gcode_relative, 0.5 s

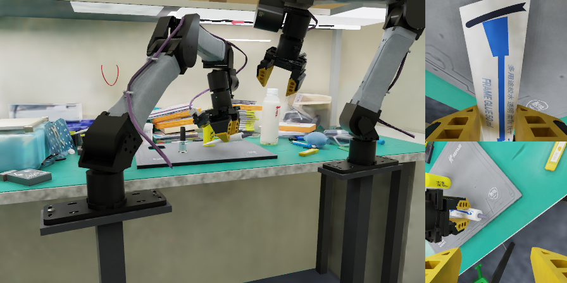R 150 -153 207, 45 -2 -89, -72 -60 -35, 58. L 265 -70 60, -22 -8 -97, 57 -82 -6, 24. Camera -582 382 238, 89 -42 -19, -43 -90 -1

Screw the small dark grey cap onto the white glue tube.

T1 G91 G1 X0.3 Y0.1 Z0.1 A0.0 B0.0 C0.0 S59.1
T2 G91 G1 X0.1 Y1.7 Z-18.3 A2.9 B-1.2 C0.7 S13.6
